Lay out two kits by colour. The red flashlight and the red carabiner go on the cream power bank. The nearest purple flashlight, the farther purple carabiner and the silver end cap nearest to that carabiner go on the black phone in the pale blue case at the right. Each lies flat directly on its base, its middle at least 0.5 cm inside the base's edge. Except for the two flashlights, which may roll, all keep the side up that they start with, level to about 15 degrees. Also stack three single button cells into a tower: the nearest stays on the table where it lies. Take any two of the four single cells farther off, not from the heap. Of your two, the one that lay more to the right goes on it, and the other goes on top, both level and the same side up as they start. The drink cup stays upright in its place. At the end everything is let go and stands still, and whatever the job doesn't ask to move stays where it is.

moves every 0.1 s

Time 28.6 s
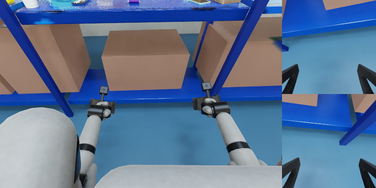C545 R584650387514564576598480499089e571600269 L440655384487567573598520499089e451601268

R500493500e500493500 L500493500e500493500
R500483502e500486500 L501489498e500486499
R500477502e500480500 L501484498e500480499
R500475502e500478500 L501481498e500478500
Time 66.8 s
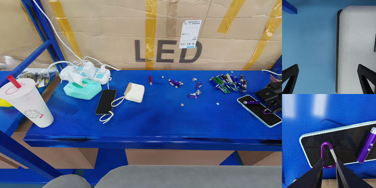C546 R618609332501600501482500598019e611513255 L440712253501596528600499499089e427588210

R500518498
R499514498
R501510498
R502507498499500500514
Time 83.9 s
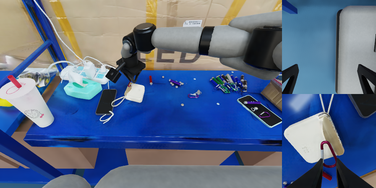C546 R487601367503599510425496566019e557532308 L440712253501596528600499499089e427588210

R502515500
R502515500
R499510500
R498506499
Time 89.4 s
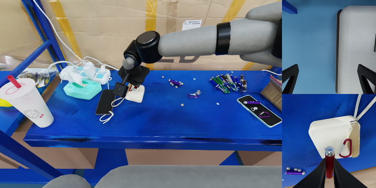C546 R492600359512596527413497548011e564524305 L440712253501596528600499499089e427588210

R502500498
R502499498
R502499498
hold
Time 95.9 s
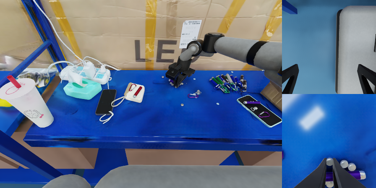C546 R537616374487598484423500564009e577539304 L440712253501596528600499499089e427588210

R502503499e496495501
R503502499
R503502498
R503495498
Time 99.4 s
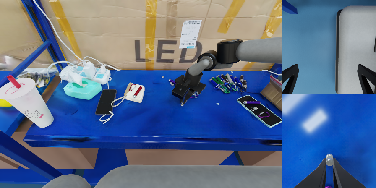C546 R539612346487598484423500564009e594523289 L440712253501596528600499499089e427588210

R500507499
R500505499
R499502499
hold
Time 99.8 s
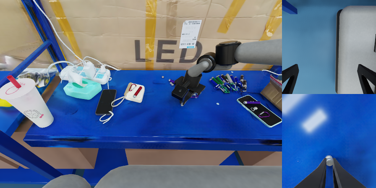C546 R539614346487598484423500564009e594524290 L440712253501596528600499499089e427588210

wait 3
R500498499
R500494499
R500493498
R500494498
R499496497
R500499497
R500500497
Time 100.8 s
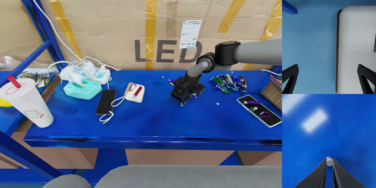C546 R538614346487598484423500564009e594524290 L440712253501596528600499499089e427588210

R501501498
R500501499
R500501499
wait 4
R500498499
R500497499
R499497499500500500511
R500497500500500500511
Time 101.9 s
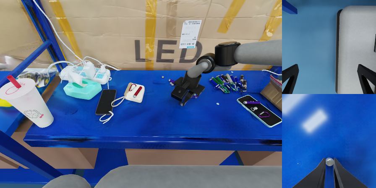C546 R538614345487598484423501564015e594524290 L440712253501596528600499499089e427588210

R500497500500500500508
R500497500
R500497500
R500497500
R499491499
R499485500
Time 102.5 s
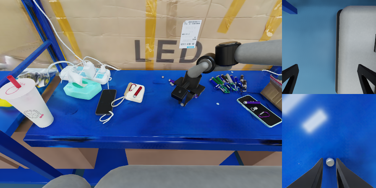C546 R538613345487598484423500564019e594523289 L440712253501596528600499499089e427588210

R498475506500504500500
R498469512500507500500
R493476526500514500500
R490489536500520499500
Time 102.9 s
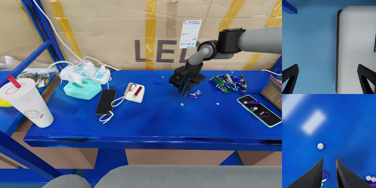C546 R537604353485598488434499575019e592521290 L440712253501596528600499499089e427588210

R485498546499525499500
R478501549498527501500
R476501553498528501500
R476502552498528501500
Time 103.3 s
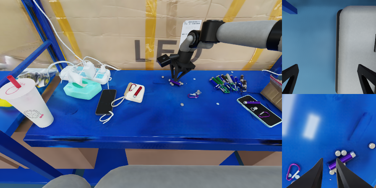C546 R532603376482598495470499596019e581526300 L440712253501596528600499499089e427588210

R476503544498525501500e459520524
R478503536498522501500e458518520
R483507524498515500500
R487510515498509500500
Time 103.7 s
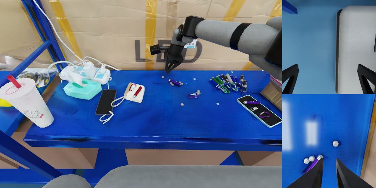C546 R526604391480598501499499600019e566532307 L440712253501596528600499499089e427588210

R490513506499503500500
R493515502
R496513501
R497509501
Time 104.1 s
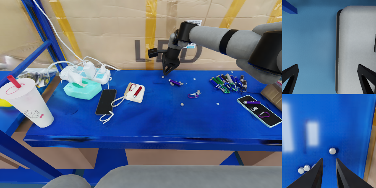C546 R525609392481598500501501600019e562535309 L440712253501596528600499499089e427588210

R497503501
R497500501
R498500501
hold
hold
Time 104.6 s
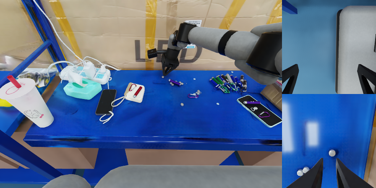C546 R524610392480598500501500600019e561535309 L440712253501596528600499499089e427588210

hold
hold
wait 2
R499504503
R498509505
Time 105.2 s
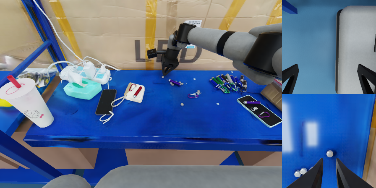C546 R524611393480598501501500600019e560536309 L440712253501596528600499499089e427588210

R498513501
R497513498
R498509499
R500506500
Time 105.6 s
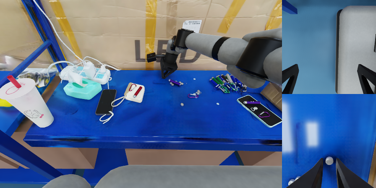C546 R524616393480598500501500600019e558539310 L440712253501596528600499499089e427588210

R500503500499500501487
R500504499499500501487
R500504497499500500495
R500503497
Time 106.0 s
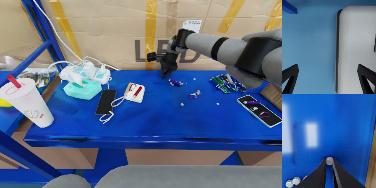C546 R524616394479598501501500600009e558539310 L440712253501596528600499499089e427588210

R500503497
R500502497
R500494497
R500487497
R501471492
R506458488
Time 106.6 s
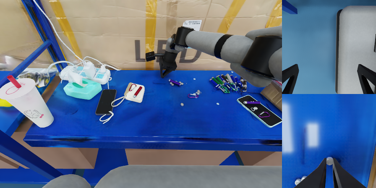C546 R522611391479598499499501600009e562536308 L440712253501596528600499499089e427588210

R515463476
R522477464
R528491451
R532494445
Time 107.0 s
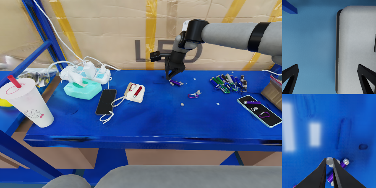C546 R527605373479598499498501600009e580528301 L440712253501596528600499499089e427588210

R531493442
R530492443e546482462
R527493449e538485464
R524496454
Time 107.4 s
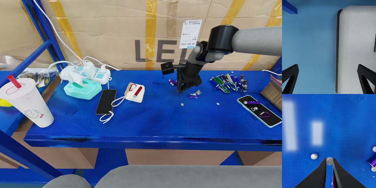C546 R536603351479598500498500600009e596521288 L440712253501596528600499499089e427588210

R519500468
R512497481
R505498496
R500503499
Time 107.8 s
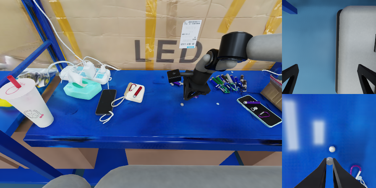C546 R540604344479598500499500600009e600520282 L440712253501596528600499499089e427588210

R500507501
R499510502
R498507501
R499504501
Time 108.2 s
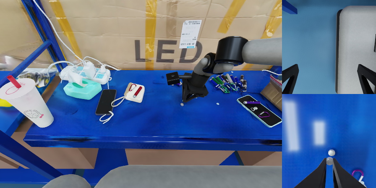C546 R539608345479598499500501600009e599521283 L440712253501596528600499499089e427588210

hold
R501499501
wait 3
R501498501
hold
hold
R499504502
R498510503
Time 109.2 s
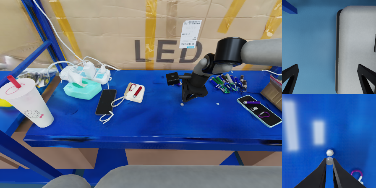C546 R539609346480598500500500600009e599522284 L440712253501596528600499499089e427588210

R498511502
R498510499
R499506499
R500504499
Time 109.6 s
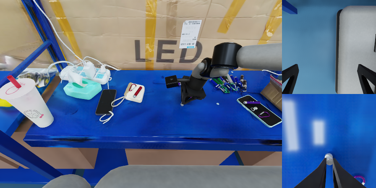C546 R539612346480598500501500600009e599524285 L440712253501596528600499499089e427588210

R500502499
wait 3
R499497499
R499494499
R498493499
R497493499
R497495499
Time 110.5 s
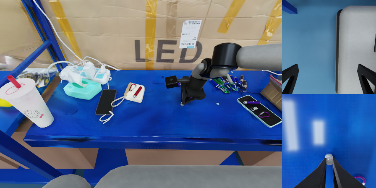C546 R539612346480598500500500600009e599524285 L440712253501596528600499499089e427588210

R498498498
R498500498
R497501498
R497501499
R498501498
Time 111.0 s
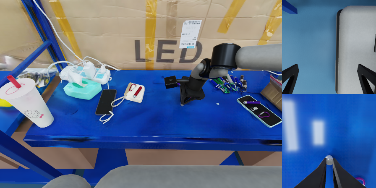C546 R538613346480598500500500600009e598524286 L440712253501596528600499499089e427588210

R499500498
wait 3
R499498499
R500497500
R500497500500500500511
R500497500500500500511
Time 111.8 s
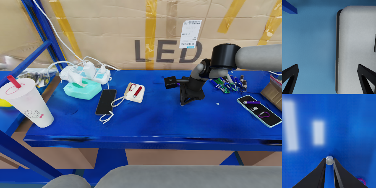C546 R538613346480598500500500600015e598525286 L440712253501596528600499499089e427588210

R500497500500500500508
R500497500
R500497500
R500498499
R500492499
R500486500
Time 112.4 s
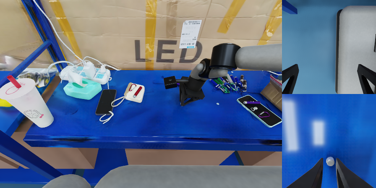C546 R538612345479598500499500600019e599523285 L440712253501596528600499499089e427588210

R502469492499500500540
R503455485500500500540
R506448469501499500540
R510451455500499499537
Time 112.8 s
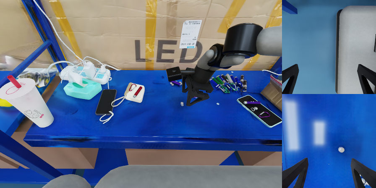C546 R538596336479598500497500600072e602514276 L440712253501596528600499499089e427588210

R512467445499499499525
R512480446500500500510
R510491461
R507495478501501500500
